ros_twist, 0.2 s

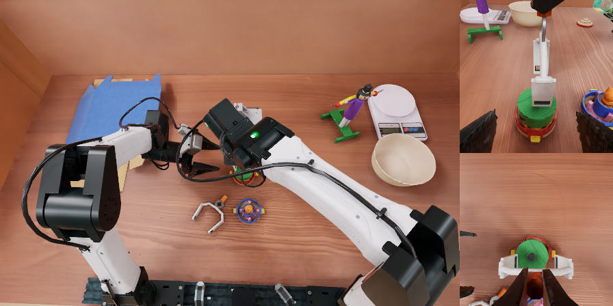R 339 -3 187, 48 0 -88, 0 -100 0, 13. L 344 84 124, -1 -96 -28, -100 0 0, 62. Camera 49 6 752, 44 5 -90, 3 -100 -4

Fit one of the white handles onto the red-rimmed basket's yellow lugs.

right_twist: {linear: {x: 0.003, y: 0.001, z: 0.005}, angular: {x: 0.00, y: 0.00, z: 0.00}}
right_gripper: {position: 0.000}
left_twist: {linear: {x: 0.000, y: 0.000, z: 0.000}, angular: {x: 0.00, y: 0.00, z: 0.00}}
left_gripper: {position: 0.062}
